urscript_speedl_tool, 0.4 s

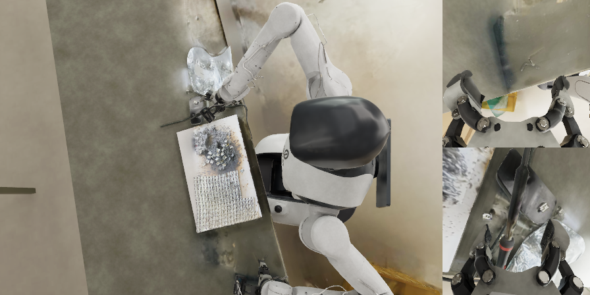R -72 1304 419, -52 85 -8, -66 -33 67, 91. L 144 1250 -344, -17 98 3, 16 0 99, 120. Camera 1356, -1 99 16, 100 1 0

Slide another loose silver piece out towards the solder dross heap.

speedl(in_tool([0.014, 0.005, 0.023, 0.00, 0.00, 0.00]), a=5) # right
rq_move(59) # right
speedl(in_tool([0.000, 0.000, 0.000, 0.00, 0.00, 0.00]), a=5) # left
rq_move(0) # left
